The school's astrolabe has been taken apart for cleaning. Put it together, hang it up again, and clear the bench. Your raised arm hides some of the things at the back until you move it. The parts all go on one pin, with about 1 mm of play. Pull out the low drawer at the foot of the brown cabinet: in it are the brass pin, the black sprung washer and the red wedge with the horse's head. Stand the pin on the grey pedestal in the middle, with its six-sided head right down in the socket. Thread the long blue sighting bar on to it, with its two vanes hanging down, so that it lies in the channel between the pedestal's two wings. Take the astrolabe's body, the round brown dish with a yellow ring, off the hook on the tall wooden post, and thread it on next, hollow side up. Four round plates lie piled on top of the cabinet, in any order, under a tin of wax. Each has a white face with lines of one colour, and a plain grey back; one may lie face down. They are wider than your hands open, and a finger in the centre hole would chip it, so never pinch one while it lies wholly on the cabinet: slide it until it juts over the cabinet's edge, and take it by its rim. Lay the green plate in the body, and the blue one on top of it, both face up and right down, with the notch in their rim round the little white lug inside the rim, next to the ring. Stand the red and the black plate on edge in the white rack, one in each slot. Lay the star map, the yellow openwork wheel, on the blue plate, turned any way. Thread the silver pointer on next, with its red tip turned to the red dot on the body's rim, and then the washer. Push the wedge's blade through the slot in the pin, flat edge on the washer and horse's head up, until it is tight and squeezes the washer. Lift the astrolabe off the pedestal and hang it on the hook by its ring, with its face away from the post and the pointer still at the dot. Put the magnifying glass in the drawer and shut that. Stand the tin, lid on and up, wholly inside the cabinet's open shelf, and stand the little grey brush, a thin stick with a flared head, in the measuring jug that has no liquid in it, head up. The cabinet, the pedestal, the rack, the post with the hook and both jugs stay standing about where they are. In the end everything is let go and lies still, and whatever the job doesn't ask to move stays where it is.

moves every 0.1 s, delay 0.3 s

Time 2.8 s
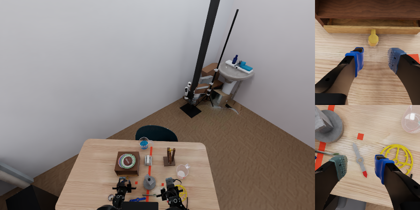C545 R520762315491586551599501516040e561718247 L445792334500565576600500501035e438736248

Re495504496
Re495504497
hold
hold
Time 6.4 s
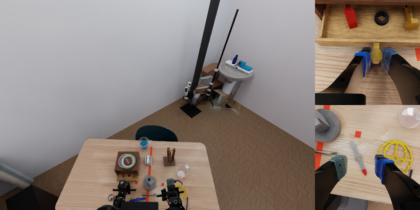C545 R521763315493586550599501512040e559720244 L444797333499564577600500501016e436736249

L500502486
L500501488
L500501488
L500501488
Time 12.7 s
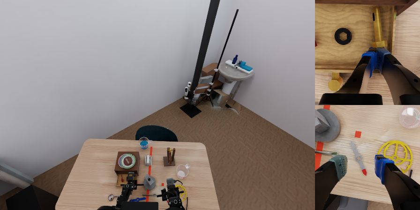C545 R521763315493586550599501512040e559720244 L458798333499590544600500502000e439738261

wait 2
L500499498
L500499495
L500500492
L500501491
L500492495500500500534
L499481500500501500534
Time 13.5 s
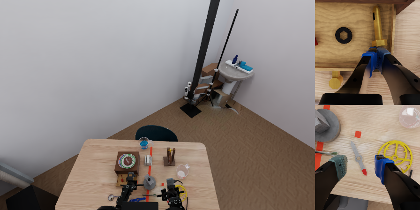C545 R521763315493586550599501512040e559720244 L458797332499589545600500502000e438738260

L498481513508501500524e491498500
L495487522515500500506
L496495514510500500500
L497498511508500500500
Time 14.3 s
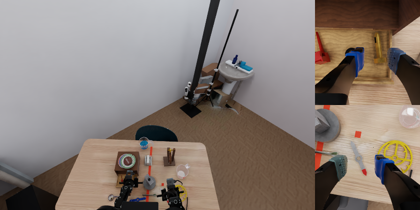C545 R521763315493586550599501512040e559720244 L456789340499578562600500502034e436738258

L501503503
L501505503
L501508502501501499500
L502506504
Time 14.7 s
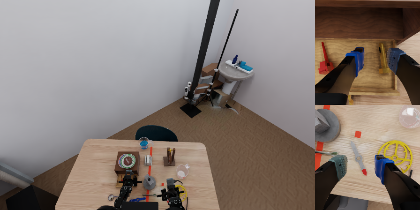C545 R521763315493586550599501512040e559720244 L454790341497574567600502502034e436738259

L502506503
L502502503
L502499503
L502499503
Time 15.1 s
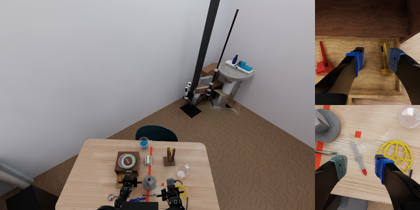C545 R521763315493586550599501512040e559720244 L454793342498574567600502501034e436738259

L503499503
L503499503
L502499502
L501499501
hold
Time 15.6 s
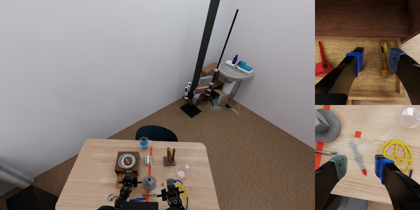C545 R521763315493586550599501512040e559720244 L454793342498574567600502501034e437738259

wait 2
L502501501501500500500
L502502502
L503504502501500500500
L503504502502500500500
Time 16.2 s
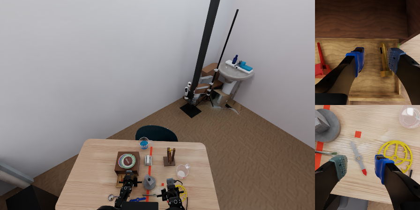C545 R521763315493586550599501512040e559720244 L454793342498573568600501501034e437738260

L502503501
L501502500
hold
hold
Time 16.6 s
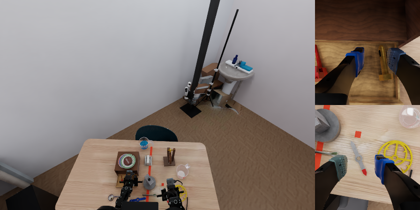C545 R521763315493586550599501512040e559720244 L455794343498572570600501502034e438738260

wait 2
L501502500
L501503500
L501504499
L501505499
L501505500
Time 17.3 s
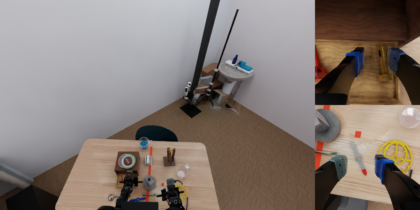C545 R521763315493586550599501512040e559720244 L455794343498572570600501502034e438738261

L501505500
L501503500500501499466e495499503
L501501500500500499466e495499502
L499500500500500501480
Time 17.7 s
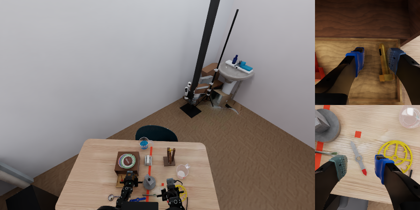C545 R521763315493586550599501512040e559720244 L455796343498572570600501502034e439738261

L495501499500500502492
L497501499500500501492
L497501499499500501492
hold
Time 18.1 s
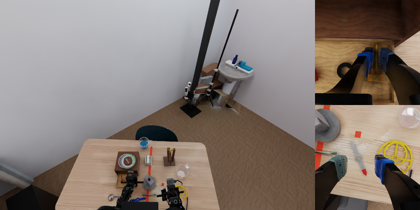C545 R521763315493586550599501512040e559720244 L457796344500571570600499501009e438738262

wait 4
L498500499
L498500498
L497501498
L497500498
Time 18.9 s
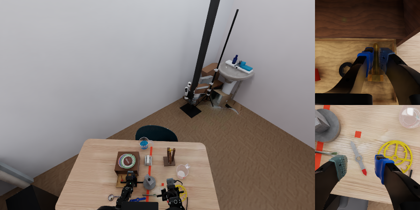C545 R521763315493586550599501512040e559720244 L456796343500571570600500501009e438738262

L499500498501500499523
L500500499500500499523
L500500499500500499517
hold
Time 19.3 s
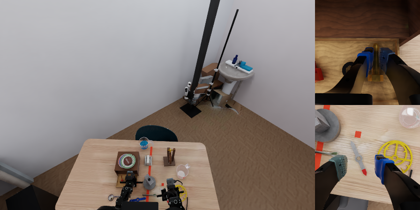C545 R521763315493586550599501512040e559720244 L455796343499572570600500501011e437738262

hold
hold
hold
hold
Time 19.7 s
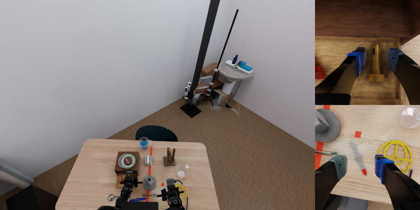C545 R521763315493586550599501512040e559720244 L455796343500572570600500501030e437738261

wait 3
L500499497497500500500
L500497492493499501500
L499498490491499501500
L500500490492500501500
L500501493495500501500
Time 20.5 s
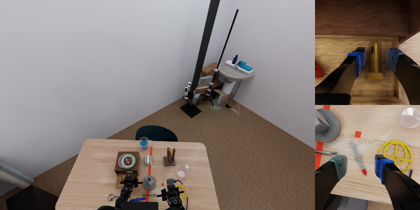C545 R521763315493586550599501512040e559720244 L456796342500575567600499501030e437738261

L500501493495500501500
L499501492494500501500
L499501493494500501500
L499502493494500501500
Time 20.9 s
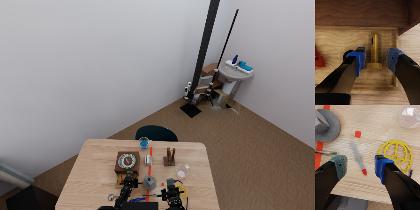C545 R521763315493586550599501512040e559720244 L456796339500580561600499502030e436738260

L499502493494500501500
L499501497497500501500
hold
hold
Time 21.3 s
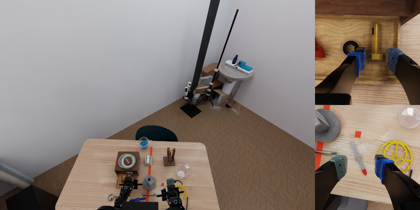C545 R521763315493586550599501512040e559720244 L456797335500585552600500502030e435738260

hold
L499501501
L499502502
L499502502500499500469
L500500502500499499469
L500500502500500499481
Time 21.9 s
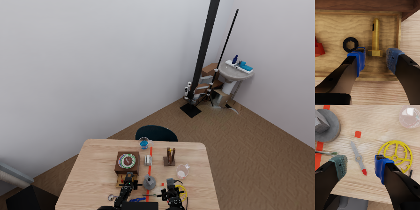C545 R521763315493586550599501512040e559720244 L456797335499586552600500502030e435738260

L501500501501500500481
L500500501501500500481
L501500500
hold
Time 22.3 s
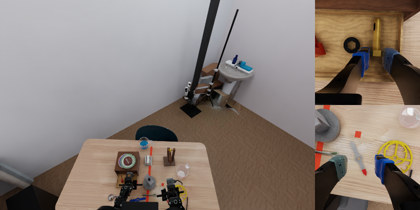C545 R521763315493586550599501512040e559720244 L455797335499586552600500502020e435738261

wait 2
R489500504496498503490 L500489498
R478500508493496506490 L500478496
R468497516494495508494 L498473493504500498490
R464497519493495509500e475531530 L495475488507500496490
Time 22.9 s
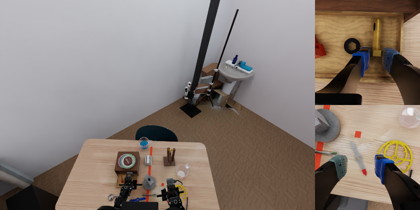C545 R521763314492587549599502513038e558721245 L456797335499586552600500502020e435737260

R466496519494495509500e473527528 L493480486507500496490
R465495520495496510500 L496484486509501496490
R463496519493496510500 L499487485511502496490
R465496517493495510500 L500490485509502497490
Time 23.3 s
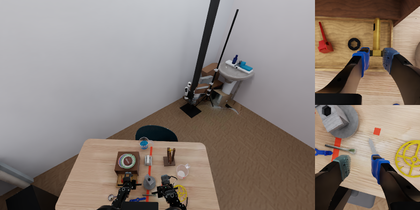C545 R508764318479592535597515519031e551730255 L455786333503581559600495502020e431735253

R465496518494495510500 L503492486509502497490
R464497517493495509500 L507491489512502497490
R466497515493495509500 L508494489510502497490
R465496516493495509500e483500532 L512496490509502497490
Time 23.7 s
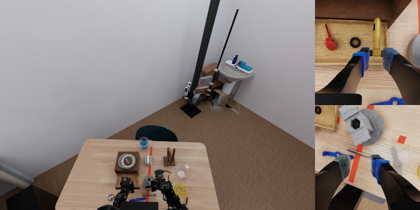C545 R496764322468592524594527522031e543736265 L455781330507571570600491499020e430733246

R466497515492495509500e485497532 L514495494510502496490
R470497514493495507500 L515496494509502495490
R481497512496497504500 L510499495505501497490
R483497509497498504500 L510499496505501497490
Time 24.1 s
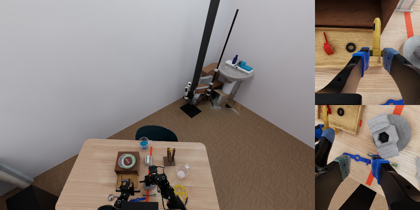C545 R481765326454589507587543524031e535737276 L458776328512556582599487494020e430730240

R484498507497498504500 L511497497507502497490
R484498506497497504500e496495515 L511498497506502497490
R487498505497498504500e500494514 L510498497505502498490
R492499506498499501500 L508498498504502498490
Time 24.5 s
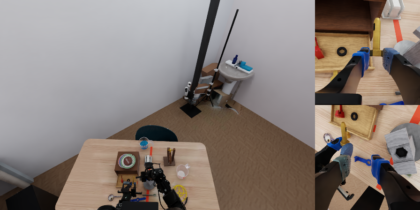C545 R475764330450587502584548523031e531737282 L461775327515549586598485492020e432730238

R496500505499499500500 L506499498503501499490
R497499502 L507499498504501499490
R498499501 L509498498505502499490
L510498498505503499490
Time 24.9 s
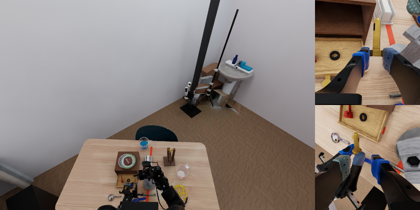C545 R471764331446584497582553524031e529735286 L464774326518542589598483489020e433730238

Re507496504 L509498499505503499490
Re507496504 L506499500503502499490
R503500501 L503500500
R504501502 L502498501
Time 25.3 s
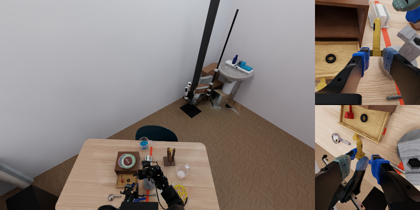C545 R468763331445583495580555525031e529735287 L466774326520535591597484485020e433730238

L502498501
L502498501
L502499500
hold
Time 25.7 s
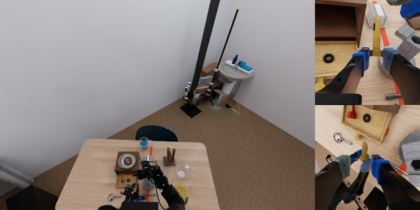C545 R469763331446584496581554525031e530734288 L467774325521535591597484484020e434730238

hold
hold
hold
R497507500499501501500
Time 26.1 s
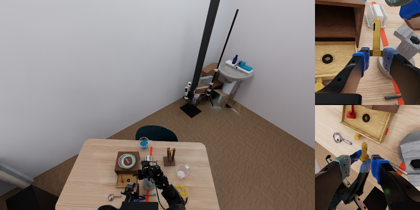C545 R469763331446584496581553525031e530734288 L467774325521535591597483484020e434730238

R494514500498501501500
R495512498
R492510496497499501500
R491510498
R492511498
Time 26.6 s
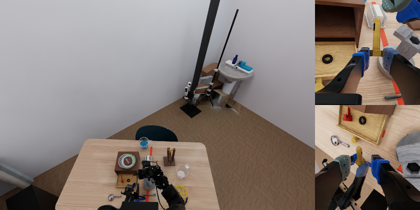C545 R470767332446584496582553522031e529734288 L467774325521535591597483484020e434730238

R493507497
R494506497
R493506497
R493507497
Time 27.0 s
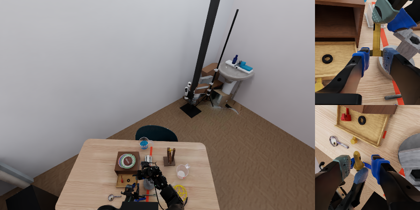C545 R467770332445584495581554522031e528735288 L467774325521535591597483484020e434730238

R493508497e499499503
R494506497e500498504
R498503499499499499470
R499500501499500500470
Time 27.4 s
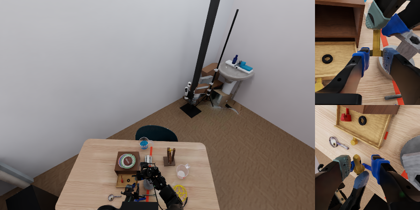C545 R466772331445583495581555522031e527735288 L467774325521535591597483484020e434730238

R499500500500500500482
R500501500500500500491
R499500500500500500491
R499500500500500500491
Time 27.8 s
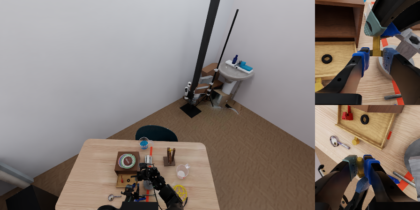C545 R464773331445583493580555522010e527734289 L467774325521535591597483484020e434730238

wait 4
L500500501500500500517
L500500501500500500517
L500500500500500500514
hold
hold
hold
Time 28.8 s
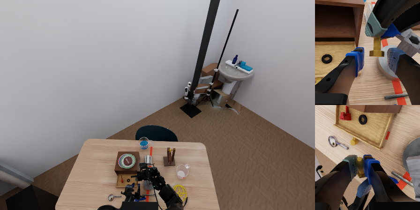C545 R465774331445584494581555522010e527734289 L467774325521535591597483484035e434730238

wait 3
L497497491
L495493481
L493492472
L491493468
R510493501504500500491 L493497479
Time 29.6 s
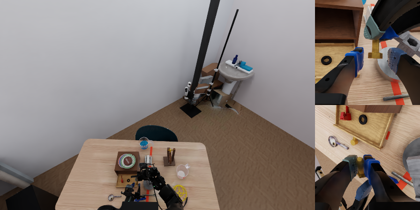C545 R465774331445584494581555522010e527735289 L468772324522533592597482483035e433729237

R519486502509501500491 L496501489
R527486502515502498491 L498501497
R531490501518502496491
R528493499518502496491 L498501499
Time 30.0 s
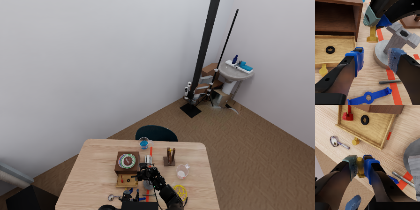C545 R465771331444583496580555524010e528735288 L466770316522534592597481484035e431724231

R525494498518502496491 L498501499
R520495498518502496491
R518495498518501496491
R514497499518501496491
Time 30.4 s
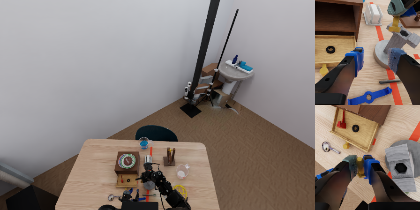C545 R476766333447582521583544535010e539735280 L466769316522534592597482484035e431724230

R512499499518501496491
R509501499517501496491
R508501499517501496491
R507502500518501496491
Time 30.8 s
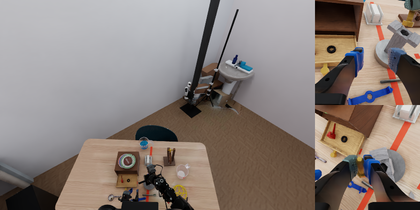C545 R481763335452575545586529542010e545734273 L466770315522534592597482484035e431724230

R506502500518501496491
R506504499516501496491
R506504499516500496491
R505509498509500496491
